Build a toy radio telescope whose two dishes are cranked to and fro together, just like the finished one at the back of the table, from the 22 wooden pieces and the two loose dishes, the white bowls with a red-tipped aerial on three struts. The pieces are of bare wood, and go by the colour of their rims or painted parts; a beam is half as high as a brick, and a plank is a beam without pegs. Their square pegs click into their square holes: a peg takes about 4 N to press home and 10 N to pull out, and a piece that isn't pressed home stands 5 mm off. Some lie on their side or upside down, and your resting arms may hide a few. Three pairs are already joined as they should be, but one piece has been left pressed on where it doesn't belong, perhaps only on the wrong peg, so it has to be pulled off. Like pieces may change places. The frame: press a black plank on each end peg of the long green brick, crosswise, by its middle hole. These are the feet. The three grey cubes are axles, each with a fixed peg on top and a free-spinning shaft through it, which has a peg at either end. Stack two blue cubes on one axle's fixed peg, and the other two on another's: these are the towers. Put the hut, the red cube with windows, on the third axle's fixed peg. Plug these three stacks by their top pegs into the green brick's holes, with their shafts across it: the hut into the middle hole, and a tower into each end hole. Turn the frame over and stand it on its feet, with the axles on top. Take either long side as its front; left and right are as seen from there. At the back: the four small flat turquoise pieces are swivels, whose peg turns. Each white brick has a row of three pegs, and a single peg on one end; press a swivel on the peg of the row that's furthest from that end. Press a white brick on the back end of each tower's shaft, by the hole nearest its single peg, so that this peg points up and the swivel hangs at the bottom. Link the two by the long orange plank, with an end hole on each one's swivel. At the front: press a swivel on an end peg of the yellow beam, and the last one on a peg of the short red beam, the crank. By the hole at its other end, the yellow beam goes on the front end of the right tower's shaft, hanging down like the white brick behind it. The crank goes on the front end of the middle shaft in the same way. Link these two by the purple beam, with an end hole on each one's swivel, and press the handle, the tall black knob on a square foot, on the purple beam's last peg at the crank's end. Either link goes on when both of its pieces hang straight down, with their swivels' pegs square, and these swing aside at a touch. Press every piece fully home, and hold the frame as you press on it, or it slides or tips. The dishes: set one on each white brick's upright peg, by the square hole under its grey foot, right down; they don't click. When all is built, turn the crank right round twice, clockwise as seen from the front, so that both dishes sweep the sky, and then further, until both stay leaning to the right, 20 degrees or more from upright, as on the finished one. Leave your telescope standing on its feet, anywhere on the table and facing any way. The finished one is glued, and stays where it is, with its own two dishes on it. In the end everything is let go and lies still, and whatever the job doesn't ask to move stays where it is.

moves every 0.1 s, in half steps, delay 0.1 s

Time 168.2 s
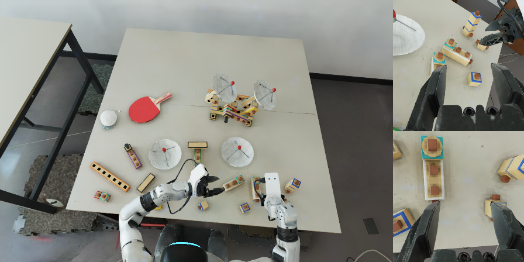C562 R579738304519588545598479500056e576704249 L530719310594528521531459414051e448711281

R450524471451484509500
R456524469450486507500
R458530465448486508500
R460526465448486506500
R462522469450486503500
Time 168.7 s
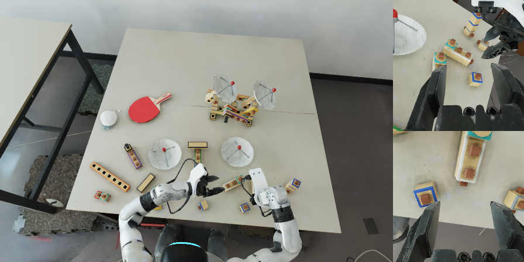C562 R567739301510598517597486521056e573691260 L530719311594528521532459415051e448711281

R464524468448486502500
R470520472452488499500
R476516478458490499500
R493512482470494496500
R502512494484498497500
